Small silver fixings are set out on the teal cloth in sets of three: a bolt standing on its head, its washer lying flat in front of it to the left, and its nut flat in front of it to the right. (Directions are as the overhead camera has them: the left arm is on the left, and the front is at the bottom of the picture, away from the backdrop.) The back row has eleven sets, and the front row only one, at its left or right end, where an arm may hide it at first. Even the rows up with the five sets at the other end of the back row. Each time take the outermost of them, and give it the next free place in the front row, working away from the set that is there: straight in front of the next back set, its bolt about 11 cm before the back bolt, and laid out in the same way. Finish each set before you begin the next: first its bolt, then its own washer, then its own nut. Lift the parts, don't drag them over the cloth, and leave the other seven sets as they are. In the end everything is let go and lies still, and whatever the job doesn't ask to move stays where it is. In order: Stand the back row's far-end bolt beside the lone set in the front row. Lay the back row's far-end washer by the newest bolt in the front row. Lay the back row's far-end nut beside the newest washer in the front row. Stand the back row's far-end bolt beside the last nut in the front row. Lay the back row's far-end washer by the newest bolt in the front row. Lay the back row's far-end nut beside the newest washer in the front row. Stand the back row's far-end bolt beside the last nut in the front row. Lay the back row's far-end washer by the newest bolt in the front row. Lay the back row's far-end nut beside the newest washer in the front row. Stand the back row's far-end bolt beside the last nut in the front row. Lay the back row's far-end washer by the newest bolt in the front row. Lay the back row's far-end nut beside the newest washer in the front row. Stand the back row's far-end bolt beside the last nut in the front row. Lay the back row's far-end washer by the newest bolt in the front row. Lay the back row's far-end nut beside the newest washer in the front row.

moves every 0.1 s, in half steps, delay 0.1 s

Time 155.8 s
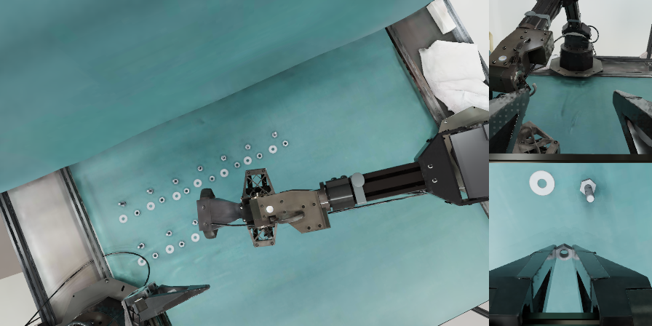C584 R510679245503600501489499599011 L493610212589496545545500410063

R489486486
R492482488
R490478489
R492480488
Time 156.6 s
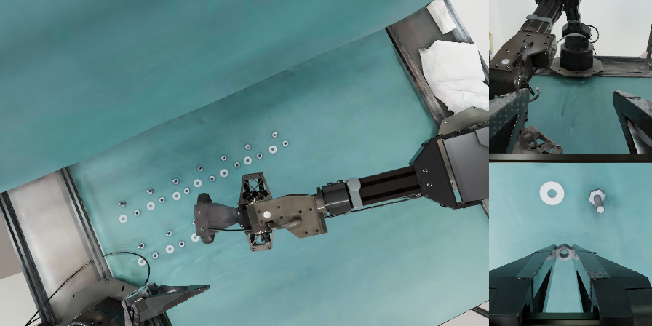C584 R509679243502600501488499599011 L493610212589496545545500410063

R496524498
R499534502
R506544502
R507544503
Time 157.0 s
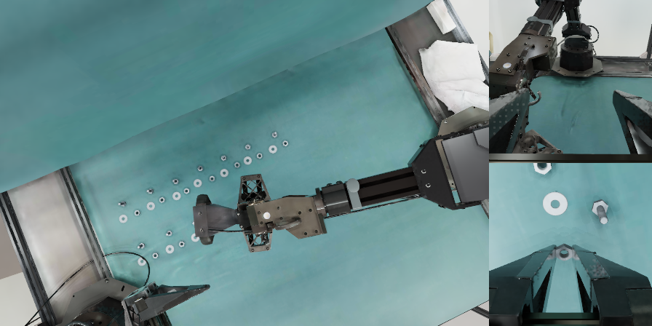C584 R507681243499600501488499599011 L493610212589496545545500410063

R505534504
R507528503
R508522501
R507518503
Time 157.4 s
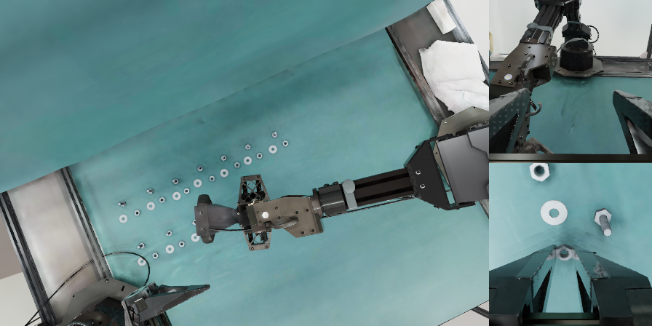C584 R507685243499600501488499599011 L493610212589496545545500410063

R507514503
R507514503
R507514503
R507512503
R506510502501502498514
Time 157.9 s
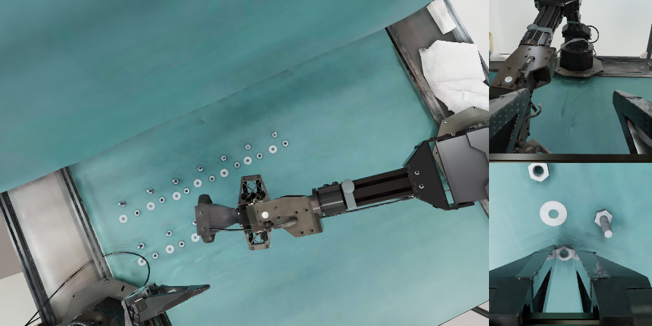C584 R508686243500600501488499599011 L493610212589496545545500410063

R504506502501500498511
R502504501501500498508
hold
hold
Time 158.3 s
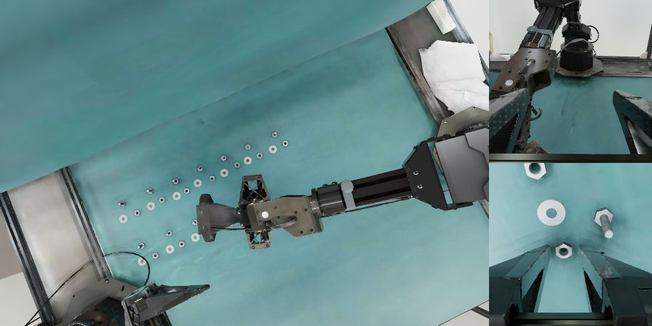C584 R508687243501600501489499599021 L493610212589496545545500410063

hold
hold
hold
R496496498
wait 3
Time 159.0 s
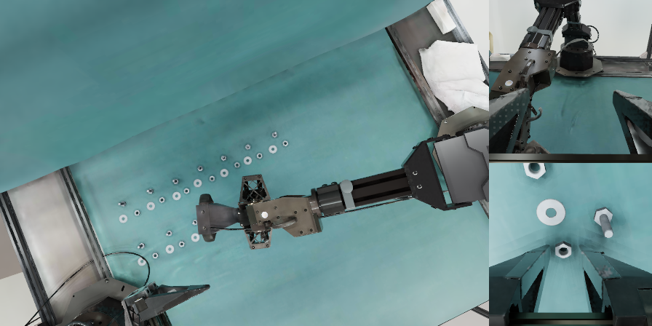C584 R508687243501600501488499599021 L493610212589496545545500410063

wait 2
R500490500
R500484500
R499466502
R497450501
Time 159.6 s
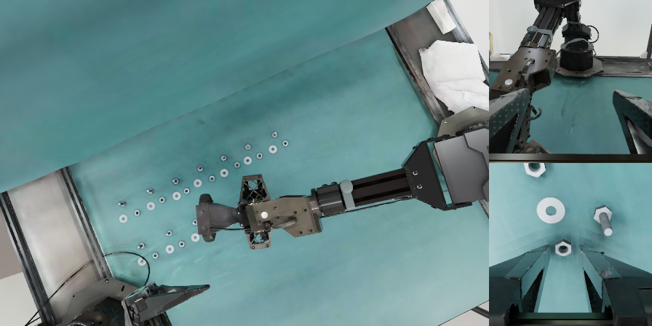C584 R509686243502600502489499599021 L493610212589496545545500410063

R503442519498496504500
R504436537498492506500
R516448583498484506500
R527464623499480502500
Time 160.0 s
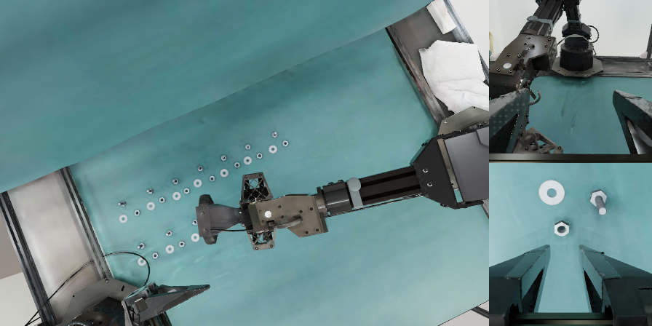C584 R510680245502600501483499599021 L493610212589496545545500410063

R532476658499478502500
R538482669499476502500
R539488656499476502500
R537492640499478502500
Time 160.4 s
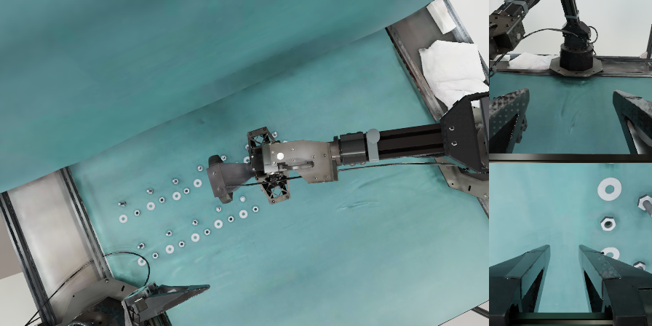C584 R515678270502600501467500594021 L493610212589496545545500410063

R530500602499484502500
R523504573499488502500
R514504539499494502500
R510502522
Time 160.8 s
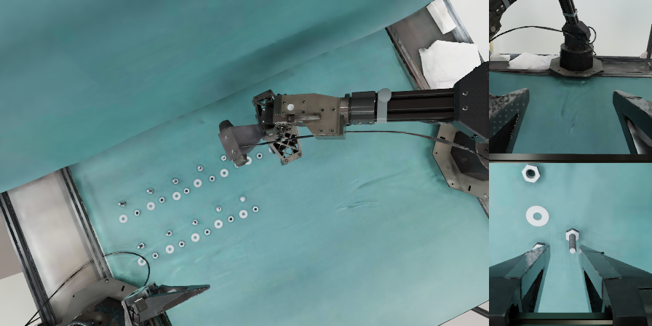C584 R519679287502600501458500591021 L493610212589496545545500410063

R509496510
R506494507
R504492506
R505492509
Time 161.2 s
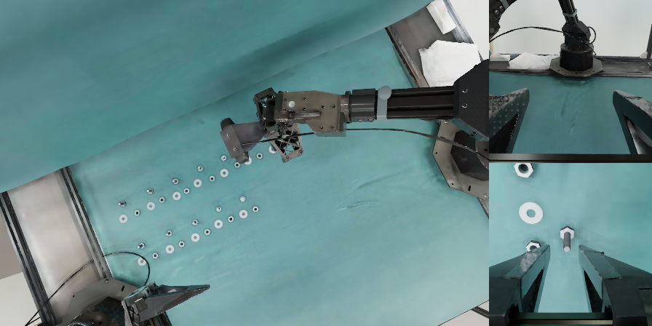C584 R520680288502600501457500590021 L493610212589496545545500410063

R505492509
R504494506
R500494504
hold
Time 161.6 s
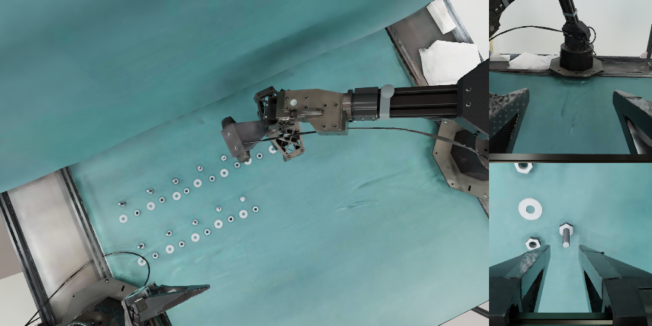C584 R520679288502600500457500590021 L493610212589496545545500410063

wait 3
R501508498
R499516497
R498524499
R499532497
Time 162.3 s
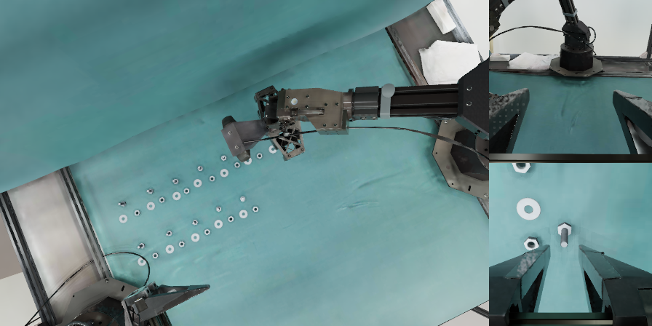C584 R520680288501600500457500590021 L493610212589496545545500410063

R501538498
R503540497
R505534498
R507530499
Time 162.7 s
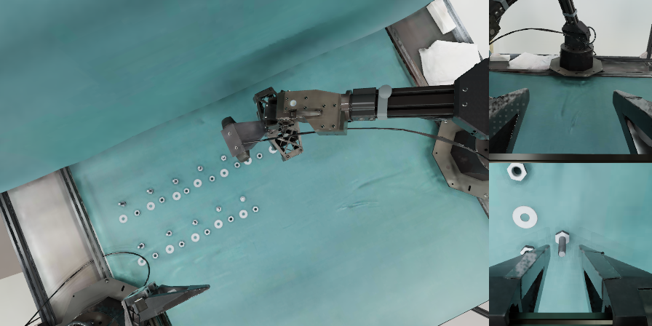C584 R519682288500600501457499590021 L493610212589496545545500410063

R505524498
R503524497
R504522500
R505522498
